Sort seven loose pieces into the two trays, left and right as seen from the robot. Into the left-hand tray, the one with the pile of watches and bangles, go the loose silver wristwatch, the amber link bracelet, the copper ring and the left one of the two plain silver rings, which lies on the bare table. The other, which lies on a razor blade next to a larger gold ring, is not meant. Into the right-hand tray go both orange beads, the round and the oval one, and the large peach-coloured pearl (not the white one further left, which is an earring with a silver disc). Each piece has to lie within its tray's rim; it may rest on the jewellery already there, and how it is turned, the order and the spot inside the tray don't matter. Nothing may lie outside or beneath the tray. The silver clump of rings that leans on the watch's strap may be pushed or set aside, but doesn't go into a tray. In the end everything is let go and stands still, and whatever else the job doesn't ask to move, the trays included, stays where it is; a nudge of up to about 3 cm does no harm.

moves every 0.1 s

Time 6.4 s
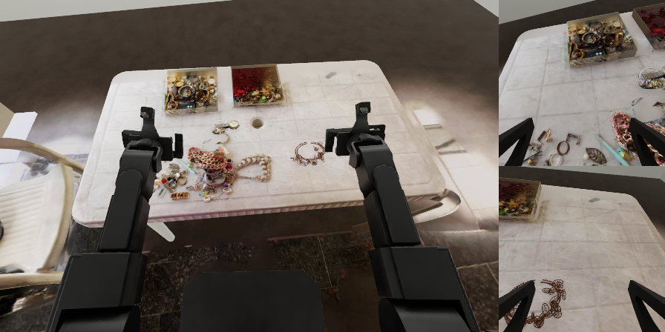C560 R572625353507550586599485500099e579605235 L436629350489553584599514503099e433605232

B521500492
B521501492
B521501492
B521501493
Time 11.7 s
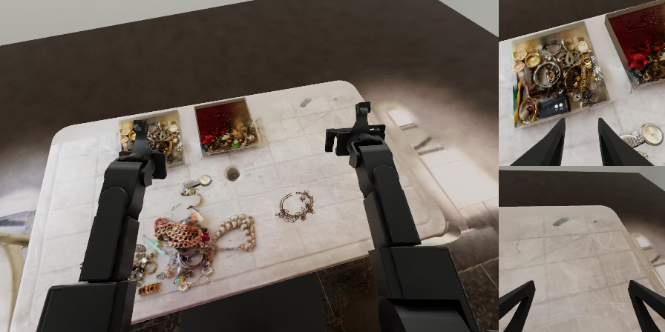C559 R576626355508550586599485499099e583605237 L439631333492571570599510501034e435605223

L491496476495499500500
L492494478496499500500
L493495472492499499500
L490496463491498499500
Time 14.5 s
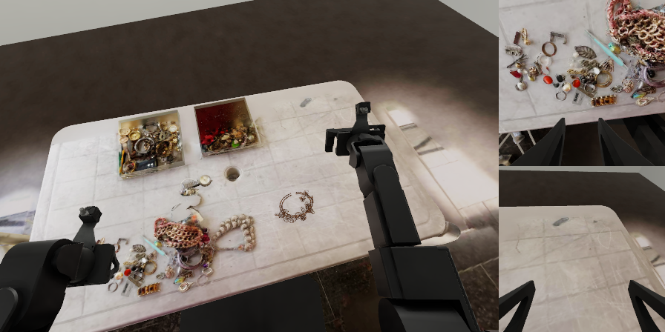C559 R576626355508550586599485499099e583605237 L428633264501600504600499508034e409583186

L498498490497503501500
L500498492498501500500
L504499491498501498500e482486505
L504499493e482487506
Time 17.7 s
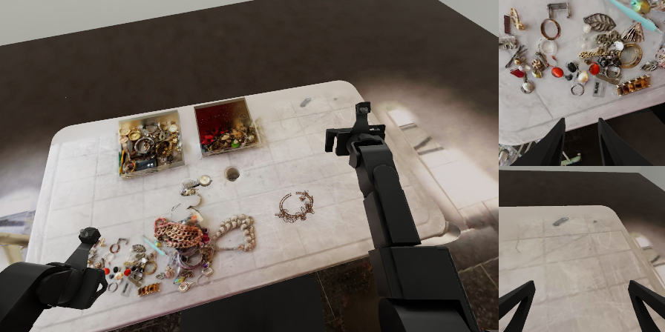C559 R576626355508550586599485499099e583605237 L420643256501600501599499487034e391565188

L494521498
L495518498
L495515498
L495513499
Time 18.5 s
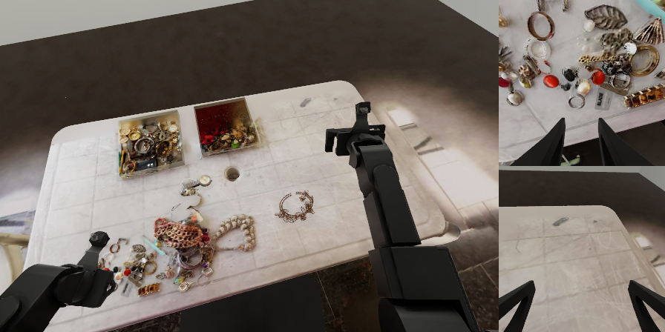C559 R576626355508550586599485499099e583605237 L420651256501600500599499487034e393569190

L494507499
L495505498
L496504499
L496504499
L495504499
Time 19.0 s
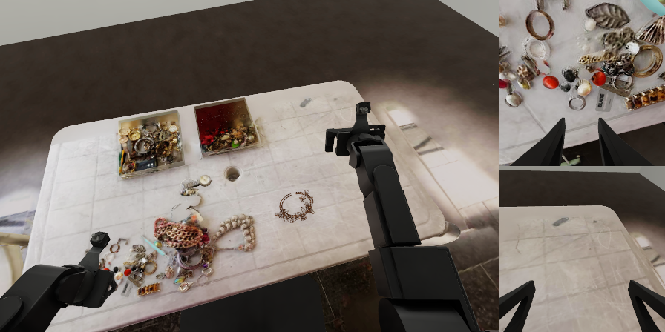C559 R576626355508550586599485499099e583605237 L419652255501600500599499487034e393569190

L495503499
L496502499
L497502500
L497502500
L497502500
L497502499
L497502499
L498502499
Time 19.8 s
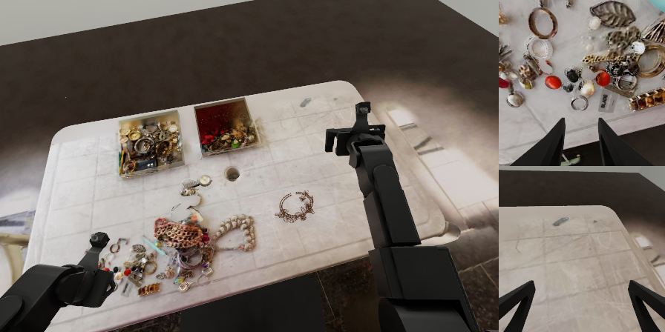C559 R576626355508550586599485499099e583605237 L419653255500600500599499488034e393569190

hold
hold
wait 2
L499504501
L499509502
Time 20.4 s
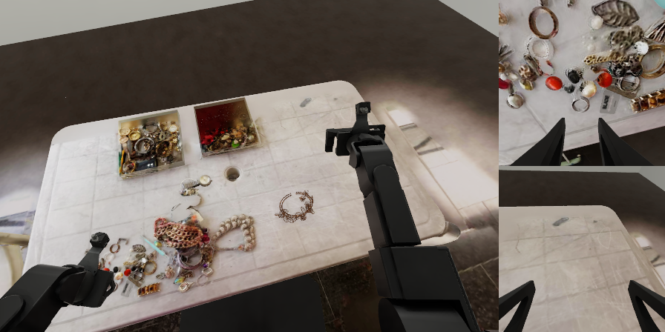C559 R576626355508550586599485499099e583605237 L418654256500600500599500487034e393570191

L499511501
L500512499
L500510499
L500509499
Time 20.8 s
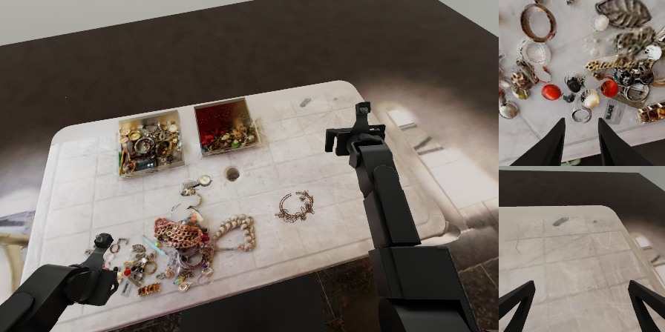C559 R576626355508550586599485499099e583605237 L418658256500600499599500488034e394572192

L500505500
L499505499
L500506500
L500505499
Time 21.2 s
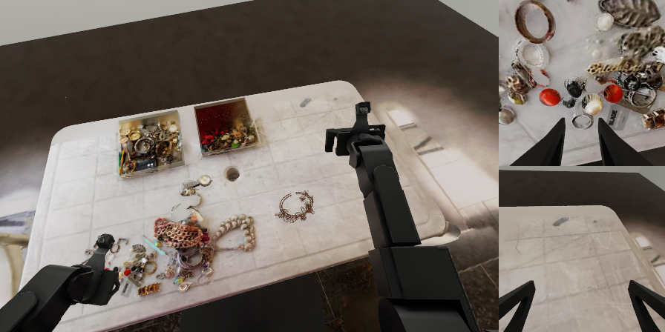C559 R576626355508550586599485499099e583605237 L418660256500600499599500488034e395573192

L501506499
L500507500
L500506500
L500502499
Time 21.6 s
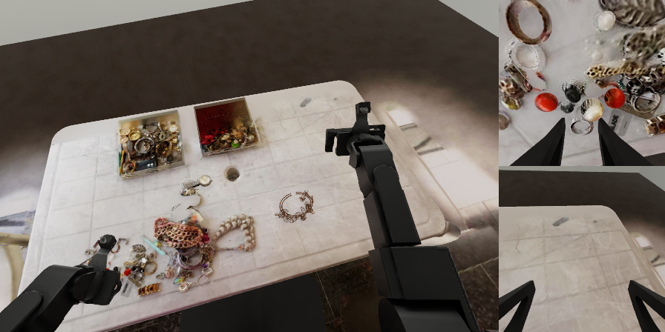C559 R576626355508550586599485499099e583605237 L418661256500600499599500488034e395573193

L500502499
L500502499
L500502499
L500502499
L500502499
L500502499
L500502499
L500502499
L500502499
L500502499
L500502499
L500502499
L500502499500499500495
L500502499500499500495
L500502499500499500491
L501502499500499500491
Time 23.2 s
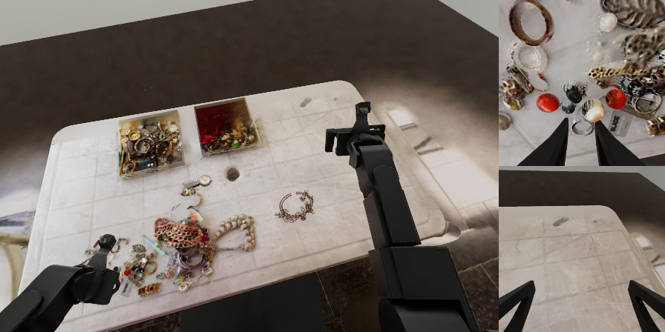C559 R576626355508550586599485499099e583605237 L418661256500600500599500488027e395573193

L501502498499500500491
L501502498499500500491
L501502498500500500495
L500502498500499500495
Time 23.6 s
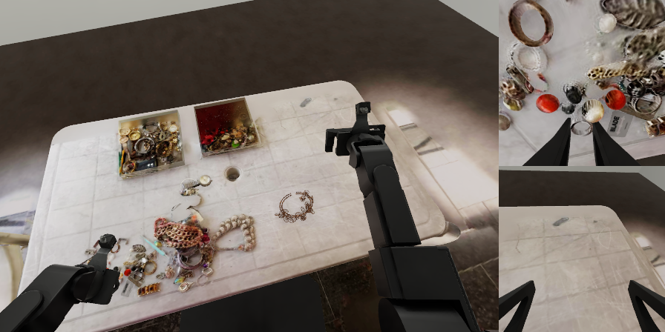C559 R576626355508550586599485499099e583605237 L418661256500600500599500487022e395573192

L500489498500499500495
L501477498499499500505
L501466500
L500462504503501499500
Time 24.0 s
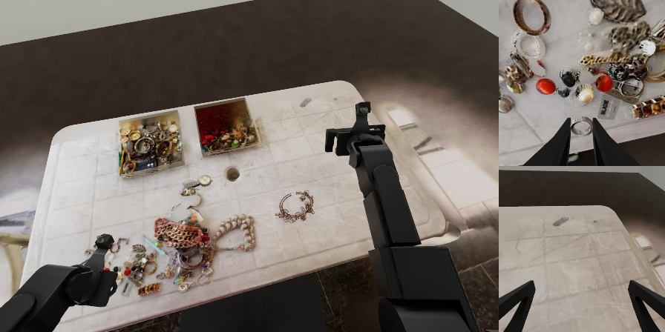C559 R576626355508550586599485499099e583605237 L419655255500600498599499489022e395572191

L497473505503501500500
L498486504
L500494502
L500495502
L500495502
L500495502
L500495502
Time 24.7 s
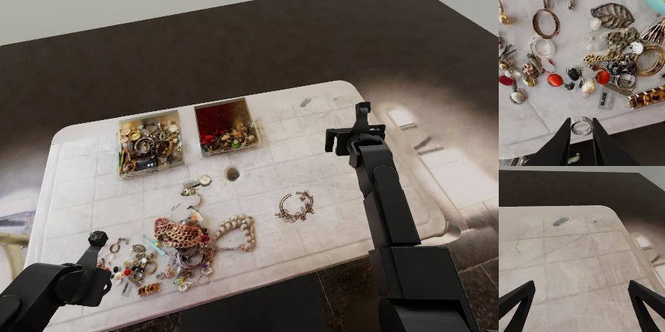C559 R576626355508550586599485499099e583605237 L419651256500600499599500488022e393569190

L500495502
L499496501
L498497500
L498498500
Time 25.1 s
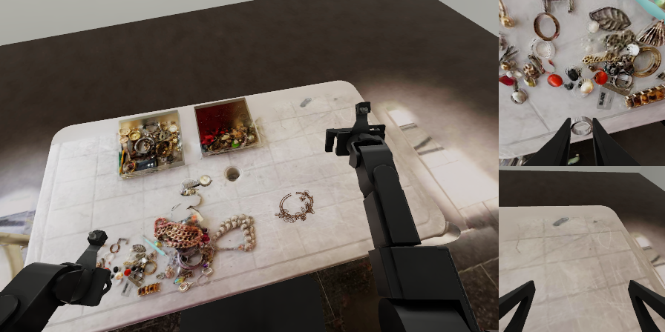C559 R576626355508550586599485499099e583605237 L419650256500600500599500488022e393569190

L499498500
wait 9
L498494514
L497488528501500501500
L496484543505499501500
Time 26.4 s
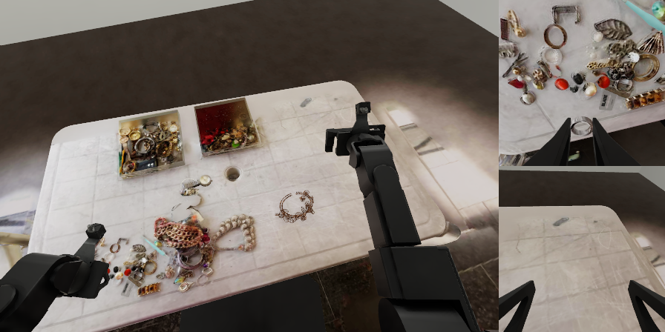C559 R576626355508550586599485499099e583605237 L418647261499600499599500489022e392570193

L499488531504500500500
L500492527502500500500
L499493531502499501500e494504527
L498492543504499501500e493505535
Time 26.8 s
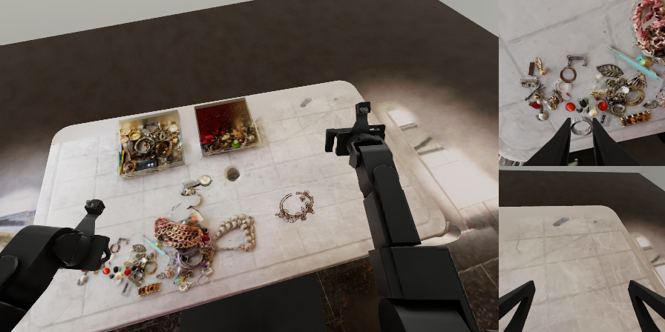C559 R576626355508550586599485499099e583605237 L418643272499600503600501491022e391572200

L496497526
L496502524
L498505527499499500500
L497503539502498500500
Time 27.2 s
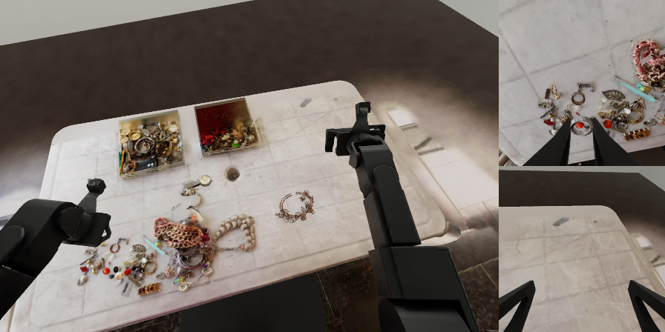C559 R576626355508550586599485499099e583605237 L415640286497600506599503490022e389574211

L498504526e496500527
L501509522499499500500e497500528
L497509527499501502500
L492505540502498502500
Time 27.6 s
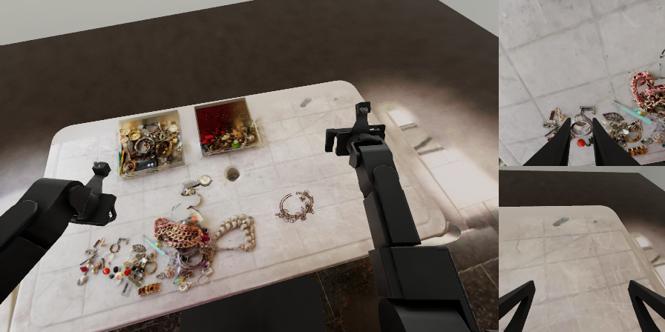C559 R576626355508550586599485499099e583605237 L415641295498600507600503491022e389575220

L495505527
L501510523e503502526
L501511528499499500500e503501531
L496506539
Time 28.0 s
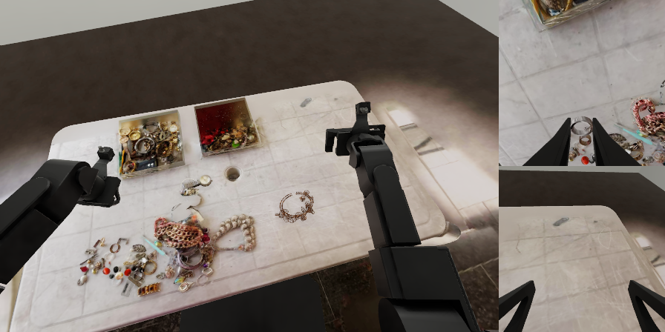C559 R576626355508550586599485499099e583605237 L414642307497600509600504492022e389575230

L496505527
L501509524500499500500
L502512528500499500500
L500509539e511501536
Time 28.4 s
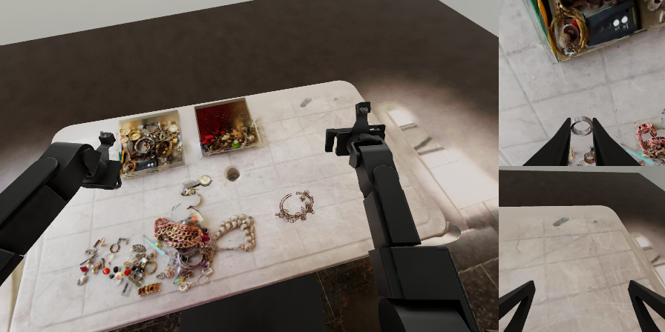C559 R576626355508550586599485499099e583605237 L412642321496599512600505494022e392577241

L499505528e506497528
L497510524499499501500
L498516527500499501500
L501517534
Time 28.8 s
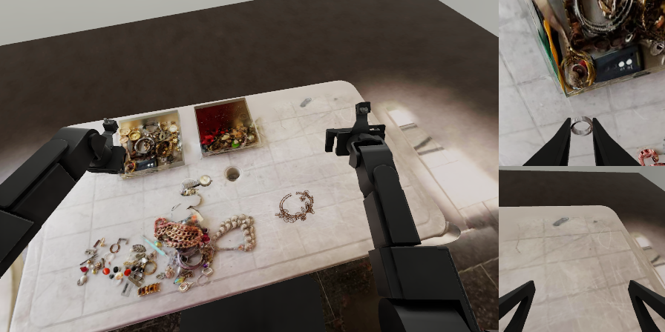C559 R576626355508550586599485499099e583605237 L410644332495599514600506496022e395576251

L502511525500499501500
L499515516
L499518513
L501520512499499501500
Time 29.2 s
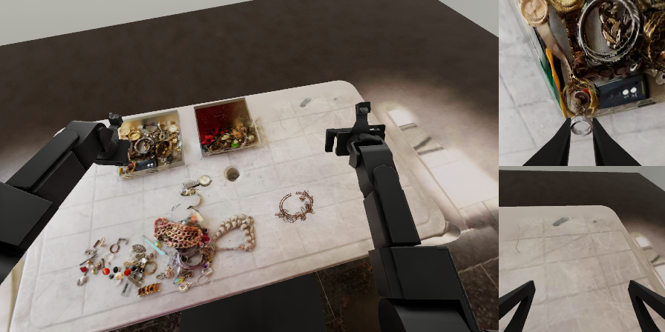C559 R576626355508550586599485499099e583605237 L409647339494599515600506496022e398577258

L502515512
L502513508
L502511507
L502509507
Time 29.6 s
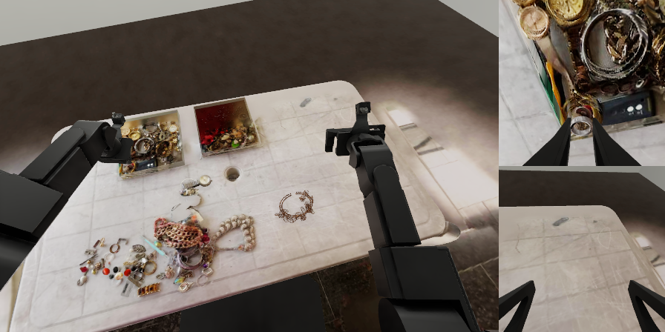C559 R576626355508550586599485499099e583605237 L408651343494599516600507498022e401577262

L504509507
L503510506
L503510506500500500500
L503507504
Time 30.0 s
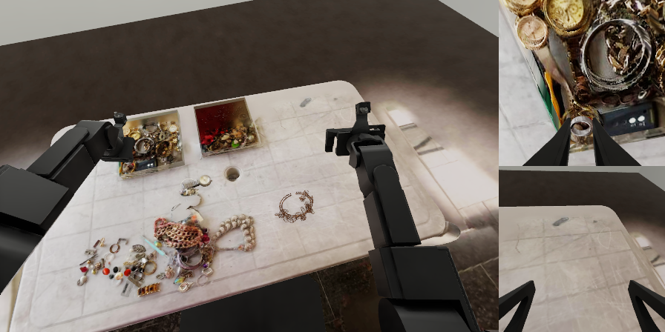C559 R576626355508550586599485499099e583605237 L408653345494598517600507498022e403577264

L503505501
L504503502
L504503502
L504503502
L505503502
L505503502
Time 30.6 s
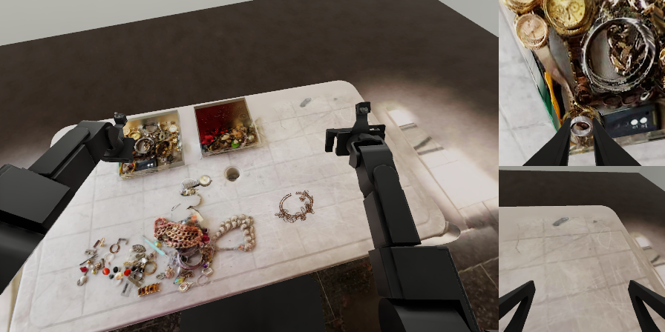C559 R576626355508550586599485499099e583605237 L408653345494598516600507498022e403577265

L504503501
L502502500
L502502500
L502502501
L502502501
L502502500
L502502501
L502502501
L502502501
L503502501
L503502501
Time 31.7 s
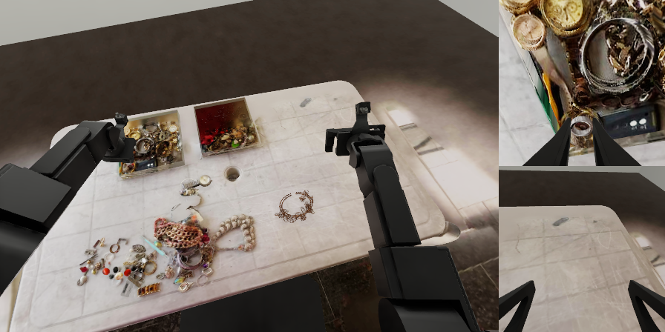C559 R576626355508550586599485499099e583605237 L408654345494599516600507498022e404577265

L503501501
hold
hold
hold
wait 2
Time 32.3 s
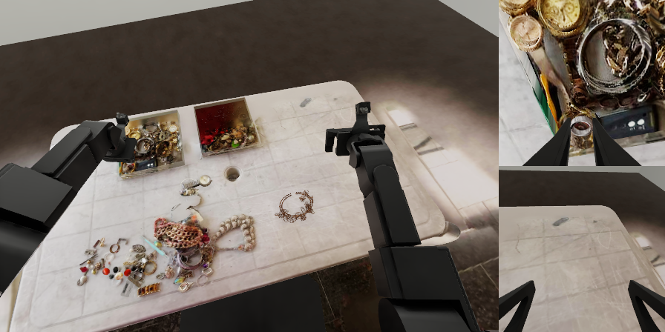C559 R576626355508550586599485499099e583605237 L409654346494599516600507498022e404577265

hold
hold
hold
hold
L500500500500500500515
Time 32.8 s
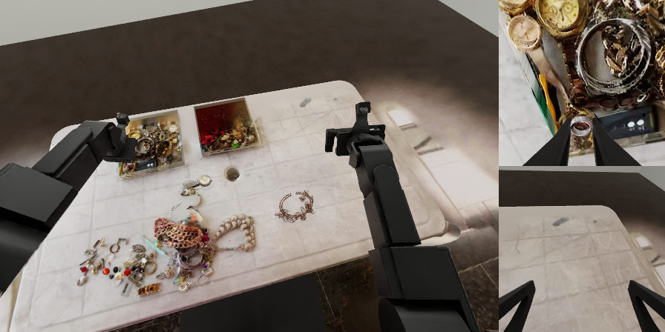C559 R576626355508550586599485499099e583605237 L409654346494599516600507498024e404577266

L500500500500500500515
L500500500500500500510
hold
hold
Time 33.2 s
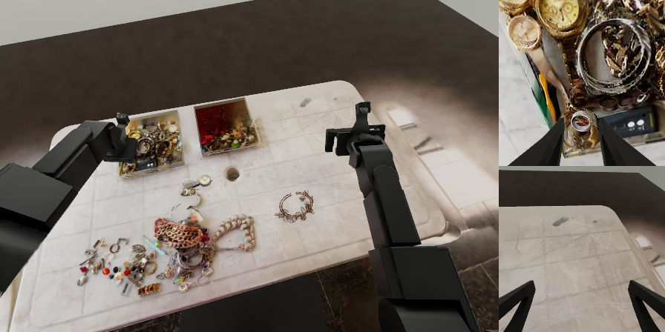C559 R576626355508550586599485499099e583605237 L409654346494599516600507498036e404577266

hold
L500478493498499500500
L501455487497498499500
L504454482501501498500
L497468474502500499500
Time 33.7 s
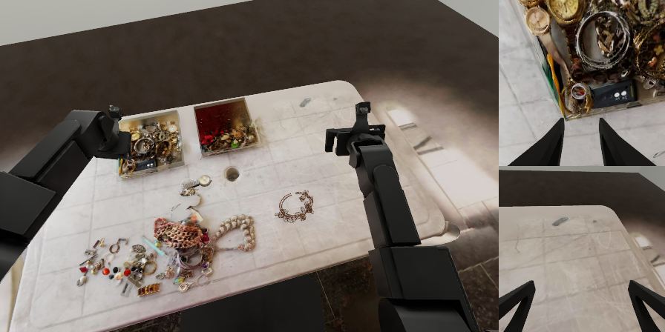C559 R576626355508550586599485499099e583605237 L410642340494599511600506500036e399576260

L501482464500500498500
L505489476
L502488478501501499500
L500489472500499499500e482488478
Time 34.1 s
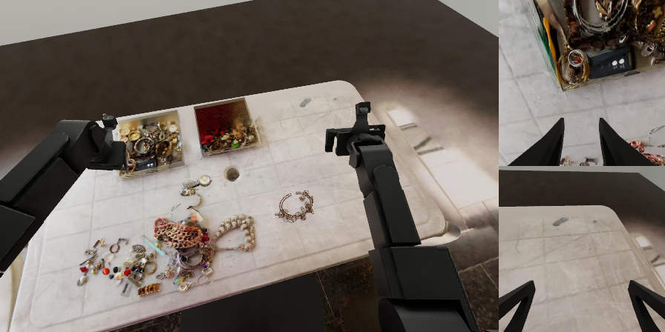C559 R576626355508550586599485499099e583605237 L412640329496600509600504502036e394576250

L499490462499499499500e477485472
L497493471
L504494473500502499500
L505494467499501498500
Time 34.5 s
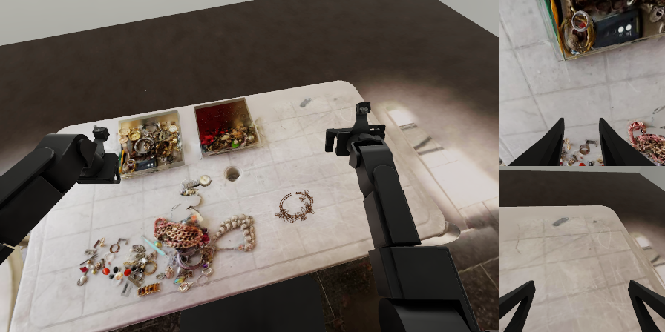C559 R576626355508550586599485499099e583605237 L412638317496600507600503502036e388572242

L504494459498501498500e482483474
L497490474e483480485
L497489474500502501500
L504492468499500499500
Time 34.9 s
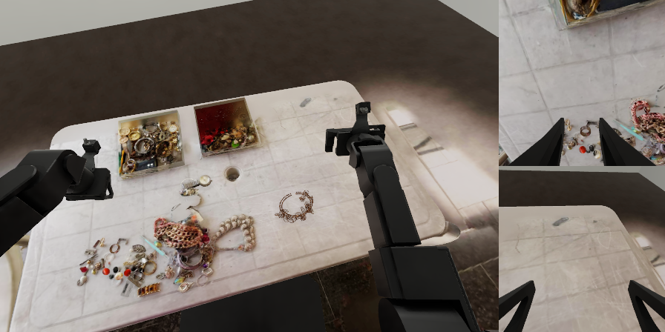C559 R576626355508550586599485499099e583605237 L410636307496600506600503504036e384567236

L506496457497501498500
L503492473
L499489476500500500500e487479487
L501489471e486477485
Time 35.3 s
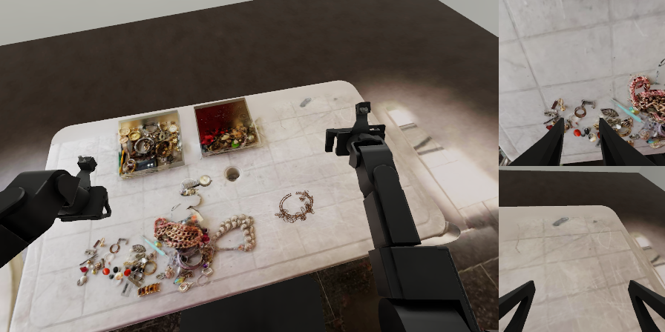C559 R576626355508550586599485499099e583605237 L412636294499600503600501506036e380562228

L500491459498502500500
L505495468497501498500
L504505481
L502515485501500499500
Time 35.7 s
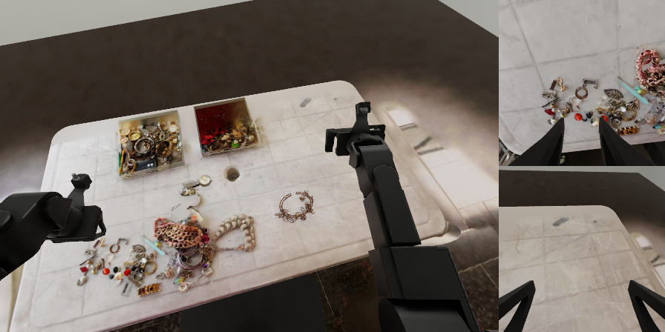C559 R576626355508550586599485499099e583605237 L413637283499600501600501505036e378558222

L501520478
L500522486
L500522495
L500521498
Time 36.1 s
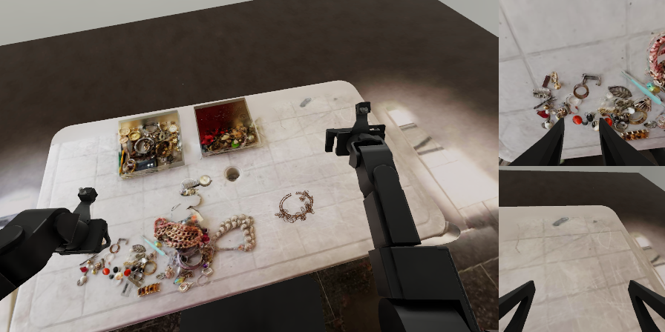C559 R576626355508550586599485499099e583605237 L413645279500600500600500505036e379561220

L499516500
L498511502
L498510501
L499509500
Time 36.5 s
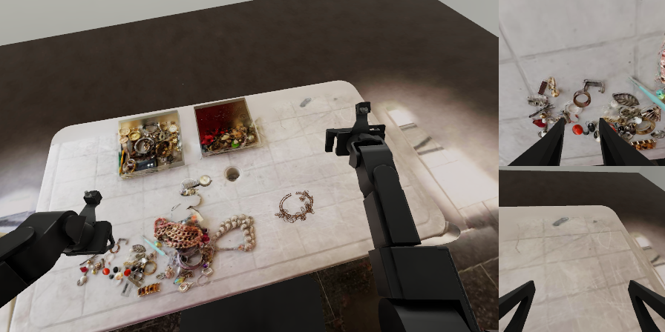C559 R576626355508550586599485499099e583605237 L413649279500600500600501505036e381563220

L500508500
L500508500
L499508501
L500506500
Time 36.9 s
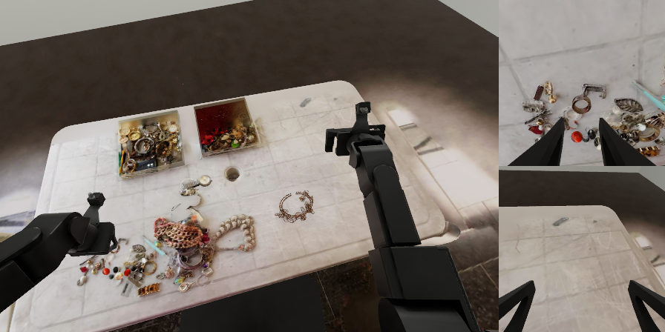C559 R576626355508550586599485499099e583605237 L413653279500600500600500505036e382565221

L499502500
hold
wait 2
L500504500
L500508500
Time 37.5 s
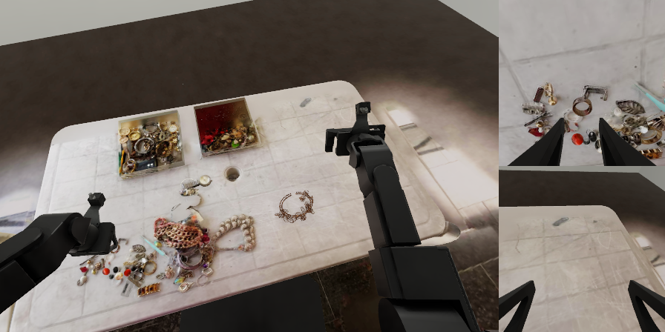C559 R576626355508550586599485499099e583605237 L413654279500600500600500505036e382566221

L500511499
L501511499
L500510499
L500509500
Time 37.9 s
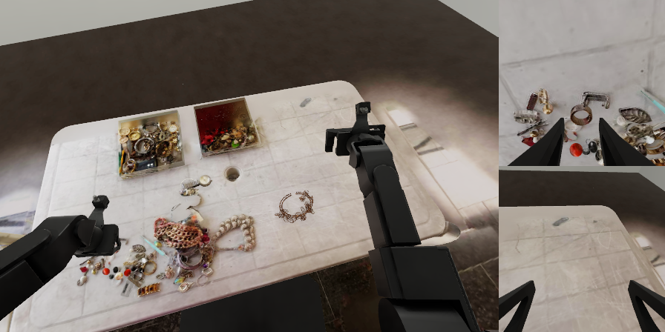C559 R576626355508550586599485499099e583605237 L413658279500600500600500505036e384568221

L499508499
L500508500
L499508499
L500509500
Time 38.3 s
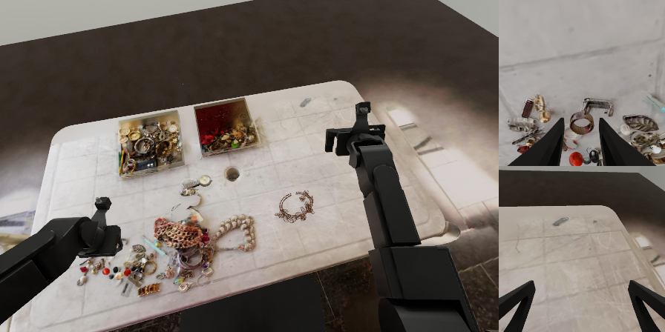C559 R576626355508550586599485499099e583605237 L413660279500600500600500505036e385569222

L499506499
L500502500
hold
hold
L500501500500500500495
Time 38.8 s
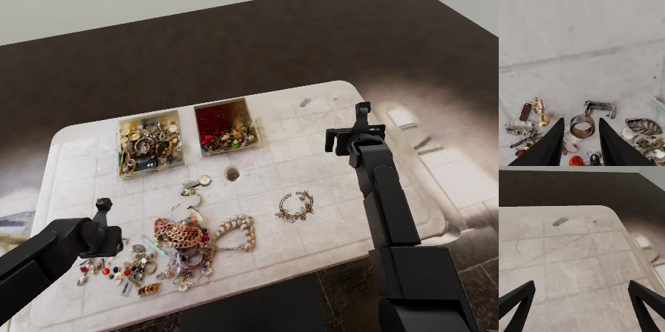C559 R576626355508550586599485499099e583605237 L413661279500600500600500505035e385570222

L500501500500500500495
L500501499500499500491
L500501499500499500491
L500500499499500500491
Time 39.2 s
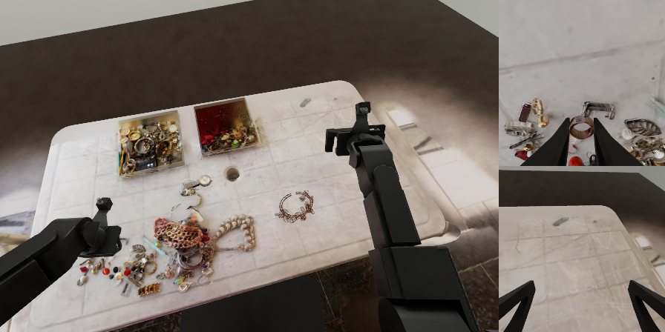C559 R576626355508550586599485499099e583605237 L413661279500600500600500505024e385570222

L500501499499500500491
L500501500500500500495
L500501499500500500495
L500476498500500500495
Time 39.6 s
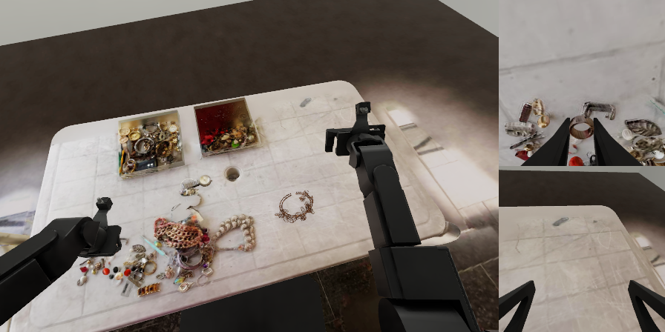C559 R576626355508550586599485499099e583605237 L413661279499600499600501506024e385569222

L500452498500500500505
L502457503
L499478506503502499500
L504495501
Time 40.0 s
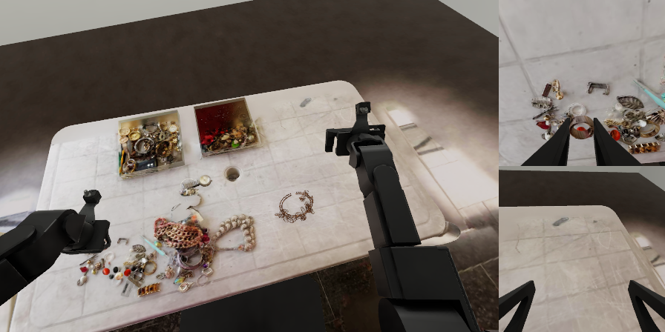C559 R576626355508550586599485499099e583605237 L411650280499600499600501505024e381563221

L504498499
L504498499
L504498499
L503498499
L504498499
L503498499
L504498499
L504498499
L503498499
L503498499
L503492513502497499500
L502486527503495500500
